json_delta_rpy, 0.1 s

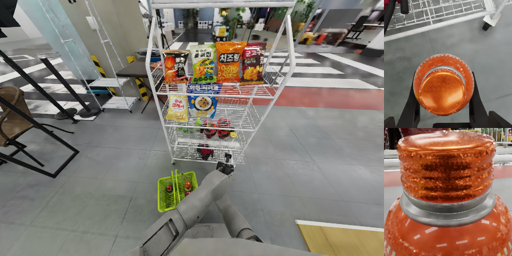R 535 -191 -554, 93 -34 12, -34 -94 0, 65. L 501 -177 -448, 51 -19 -84, -34 -94 1, 61. Base. Camera 159 61 346, 68 0 -73, 0 -100 0

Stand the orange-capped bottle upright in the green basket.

{"right": {"grip": 0.27}, "left": {"position": {"x": 7.4, "y": -0.2, "z": -12.2}, "grip": 0.69}}
